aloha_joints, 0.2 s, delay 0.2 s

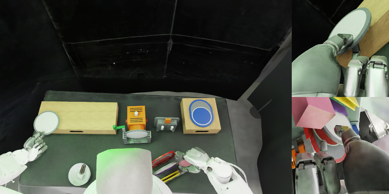R joints -55 -70 119 121 -117 -4 26, 269 -226 132, -1 47 -88, -92 -36 -18, 31, tips -49 -75 198, -46 -114 198, -26 -78 97, -6 -80 91, 13 -87 80. L joints 117 -73 -87 81 66 21 -2, 405 505 107, 88 -48 0, 0 0 -100, 4, tips -39 89 189, -40 101 189, -25 78 97, -4 81 92, 15 85 82. Camera 48 -43 1220, 48 0 -88, 4 -100 2
[2.038, -1.273, -1.514, 1.413, 1.152, 0.364, -0.028, 0.04, -0.039, 0.089, 0.189, -0.040, 0.101, 0.189, -0.025, 0.078, 0.097, -0.004, 0.081, 0.092, 0.015, 0.085, 0.082, -0.967, -1.226, 2.074, 2.119, -2.034, -0.069, 0.447, 0.33, -0.049, -0.075, 0.198, -0.046, -0.114, 0.198, -0.026, -0.078, 0.097, -0.006, -0.080, 0.091, 0.013, -0.087, 0.080]

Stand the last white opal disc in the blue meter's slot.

[2.038, -1.273, -1.514, 1.413, 1.151, 0.364, -0.029, 0.00, -0.039, 0.089, 0.189, -0.040, 0.101, 0.189, -0.025, 0.078, 0.097, -0.004, 0.081, 0.092, 0.015, 0.085, 0.082, -0.895, -1.162, 2.073, 2.134, -1.984, 0.019, 0.510, 0.35, -0.048, -0.075, 0.198, -0.046, -0.114, 0.198, -0.026, -0.078, 0.097, -0.006, -0.080, 0.091, 0.013, -0.087, 0.080]
